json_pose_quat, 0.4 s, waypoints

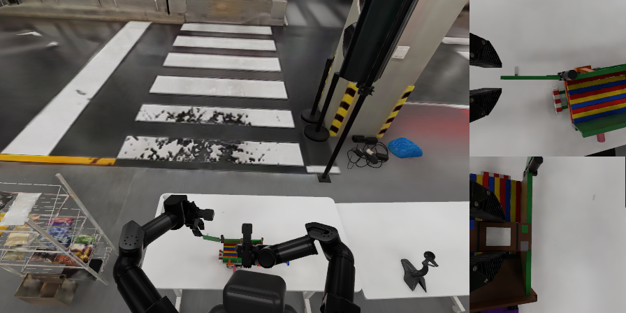R 425 -25 163, 49 -2 -87, -4 -100 0, 40. L 513 210 167, -4 -25 -97, -98 21 -1, 27. Camera -95 78 1398, 69 -4 -72, -2 -100 3
{"right": {"position": [0.425, -0.025, 0.163], "rotation": [0.007, 0.967, -0.017, 0.255], "gripper": 0.040}, "left": {"position": [0.513, 0.210, 0.167], "rotation": [0.097, 0.623, -0.772, 0.084], "gripper": 0.027}}

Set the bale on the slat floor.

{"right": {"position": [0.426, -0.024, 0.158], "rotation": [0.001, 0.968, -0.018, 0.249], "gripper": 0.000}, "left": {"rotation": [0.097, 0.622, -0.772, 0.085], "gripper": 0.028}}
